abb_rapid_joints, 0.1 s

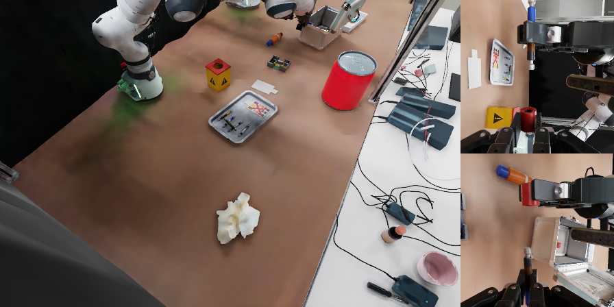R joints -5 48 57 -96 -6 154 -145, 541 58 244, -1 70 -72, -2 72 70, 9. L joints 8 19 -36 -134 -107 118 64, 436 72 243, 3 -99 -11, 1 -11 99, 19. Camera 841 -1129 868, -29 48 -83, 86 52 0
T_ROB_R: MoveAbsJ [-5.5,47.7,56.8,-96.2,-5.7,153.8,-145.2], vmax, fine, tool0;
T_ROB_R: g_MoveTo 9.2;
T_ROB_L: MoveAbsJ [7.7,18.8,-36.3,-133.8,-107.0,117.8,63.8], vmax, fine, tool0;
T_ROB_L: g_MoveTo 19.4;

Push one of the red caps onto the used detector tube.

T_ROB_R: g_MoveTo 0.0;
T_ROB_L: MoveAbsJ [7.5,21.0,-36.0,-130.9,-105.8,118.7,63.8], vmax, fine, tool0;
T_ROB_L: g_MoveTo 0.0;
